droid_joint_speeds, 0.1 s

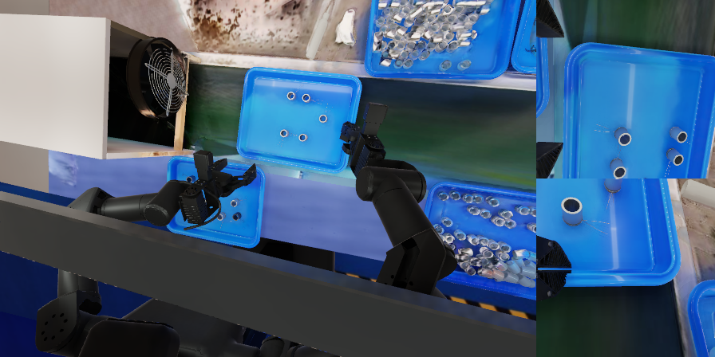R joints 75 -127 -27 -91 -140 7 -5, 486 -332 26, 38 23 -90, -11 -95 -29, 3. L joints -49 38 -80 -122 115 12 75, 365 -4 101, 41 -21 -88, -10 -98 19, 104. Camera 453 -329 977, -15 26 -95, 2 -96 -27

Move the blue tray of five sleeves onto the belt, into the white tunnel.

[0.09, -0.19, -0.16, -0.19, -0.17, -0.21, -0.26, 1.00, 0.25, 0.57, -0.06, -0.51, -0.41, -0.16, -0.19, 0.00]
